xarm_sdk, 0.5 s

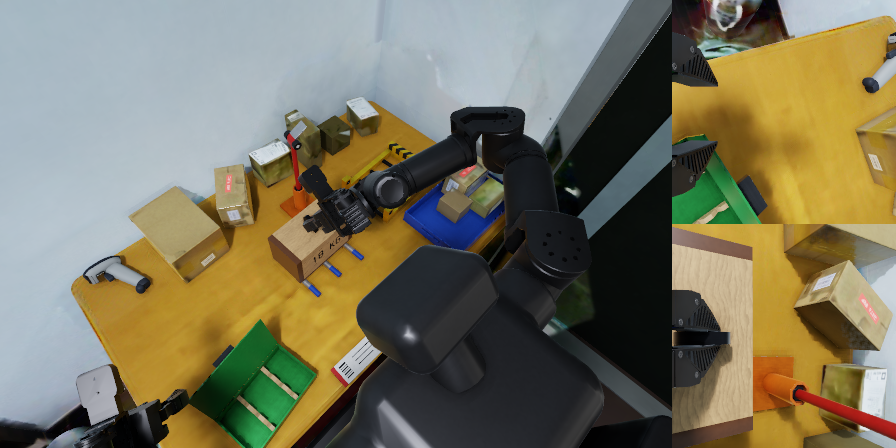R 493 -159 158, 58 3 -82, 5 -100 0, 12. L 334 352 221, 40 -14 -91, -34 -94 0, 52. Camera 21 188 1002, 41 -38 -83, -68 -73 0
right.set_servo_cartesian([493.0, -158.7, 157.8, -179.9, -35.3, 2.8])
right.set_gripper_position(96)
left.set_servo_cartesian([333.9, 351.7, 220.6, -179.8, -25.0, -20.2])
left.set_gripper_position(414)

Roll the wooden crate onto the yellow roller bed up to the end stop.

right.set_servo_cartesian([494.9, -206.9, 157.0, -180.3, -35.1, 2.7])
right.set_gripper_position(0)
left.set_gripper_position(416)
